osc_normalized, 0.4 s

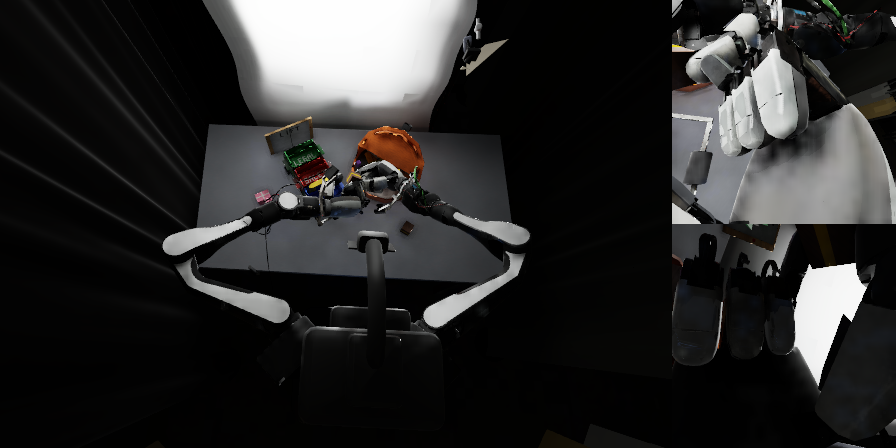R 452 1 197, -1 95 31, -82 -18 54, 34, tips 31 105 75, 33 44 81, 25 75 10, 40 75 -2, 55 74 -17. L 424 25 241, 68 -10 -73, -27 -95 -12, 43, tips 33 -108 71, 35 -40 74, 16 -73 11, 30 -72 -4, 44 -72 -18. Camera -34 59 1192, 31 0 -95, 5 -100 2

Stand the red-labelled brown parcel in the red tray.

[-0.012, -0.012, -0.008, -0.115, 0.768, 0.060, 0.64, 0.000, 0.000, 0.000, 0.000, 0.000, 0.000, 0.000, 0.000, 0.000, 0.000, 0.000, 0.000, 0.000, 0.000, 0.000, 0.016, 0.006, 0.002, -0.003, -0.003, -0.003, -0.04, 0.000, 0.000, 0.000, 0.000, 0.000, 0.000, 0.000, 0.000, 0.000, 0.000, 0.000, 0.000, 0.000, 0.000, 0.000]
